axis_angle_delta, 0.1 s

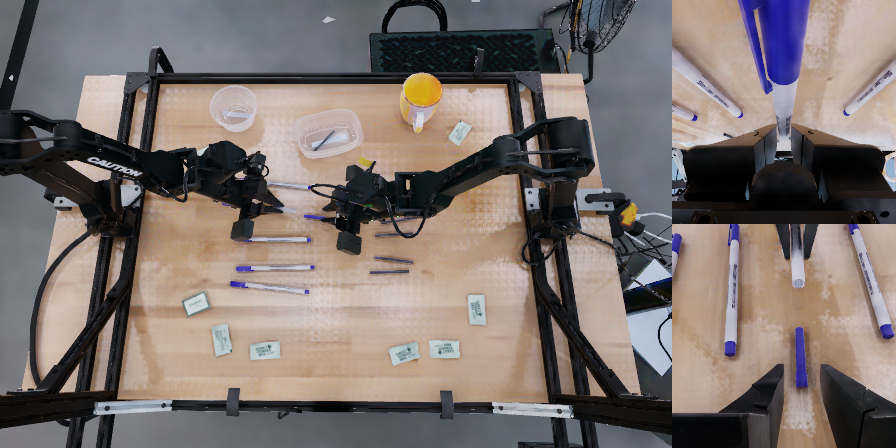R 18 10 31, 9 76 -64, 99 -12 0, 20. L 28 115 42, -8 -75 -65, 99 -11 -1, 8. Camera -309 -17 972, 31 1 -95, 1 -100 -1

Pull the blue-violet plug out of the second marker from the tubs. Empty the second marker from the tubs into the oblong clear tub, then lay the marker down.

right position: 0.1 0.0 0.1; rotation: 0.98 0.07 0.18 1.0; gripper: 2.1
left position: 0.1 -0.1 0.1; rotation: -0.97 -0.26 0.00 0.7; gripper: 0.0
